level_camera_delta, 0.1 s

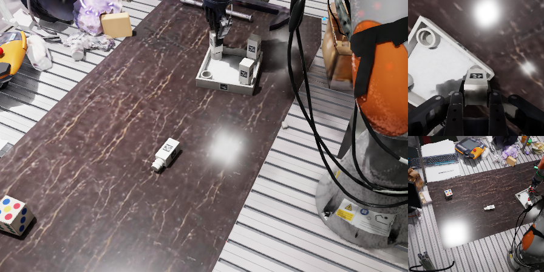R 16 679 955, 0 100 0, -40 0 92, 31. Camera 756, -2 76 65, 100 3 0

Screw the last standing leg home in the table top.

R501501501500545500469
